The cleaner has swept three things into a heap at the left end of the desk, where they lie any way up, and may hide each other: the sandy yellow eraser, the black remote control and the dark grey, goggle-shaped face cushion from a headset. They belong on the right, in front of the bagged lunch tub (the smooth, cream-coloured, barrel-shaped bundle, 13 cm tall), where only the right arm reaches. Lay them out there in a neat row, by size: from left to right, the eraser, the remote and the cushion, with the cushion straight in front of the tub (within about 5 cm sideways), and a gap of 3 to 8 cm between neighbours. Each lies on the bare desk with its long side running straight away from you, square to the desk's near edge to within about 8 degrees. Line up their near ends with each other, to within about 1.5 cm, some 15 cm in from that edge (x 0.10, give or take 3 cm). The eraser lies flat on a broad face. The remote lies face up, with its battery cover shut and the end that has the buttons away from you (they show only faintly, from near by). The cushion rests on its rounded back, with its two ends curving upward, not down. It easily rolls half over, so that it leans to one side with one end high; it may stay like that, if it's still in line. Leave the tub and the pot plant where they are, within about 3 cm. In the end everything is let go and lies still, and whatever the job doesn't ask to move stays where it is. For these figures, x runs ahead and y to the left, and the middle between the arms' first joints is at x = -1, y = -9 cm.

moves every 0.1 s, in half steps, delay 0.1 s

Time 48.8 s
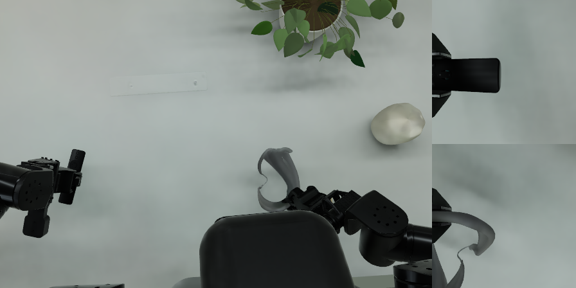C580 R547771258462592511455471584010e637677225 L405774275504599516402500520036e385667210

R558500499 L571490513502492498490
R558502499500498498492 L571492513500492498490
R560502497 L571492513500492498490
R562502499 L571492515502492500490
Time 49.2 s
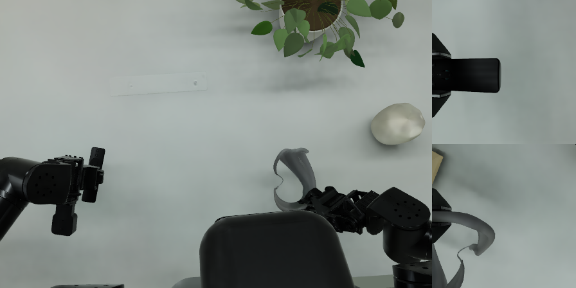C580 R558771257462592511454471584010e641666224 L420773276503599516401501513036e388675211

R560502499 L571494513502492500490
R560500499500498498492 L573496514502492498490
R560500497 L574496512502492498490
R562502499 L574496512502492498490
